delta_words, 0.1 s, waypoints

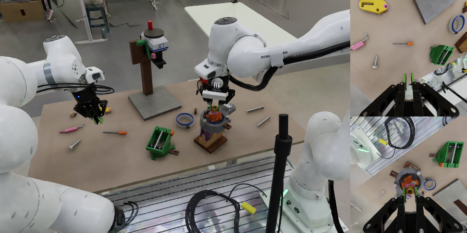R 157 636 773, 0 100 0, -97 0 23, 28. L -299 667 729, 21 98 -2, 98 -21 -7, 18. Camera 834, 0 66 75, 100 0 0

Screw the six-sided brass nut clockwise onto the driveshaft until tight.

R left 1 down 2 away 1 cw 35 open 1 L right 0 tipaway 0 open 1
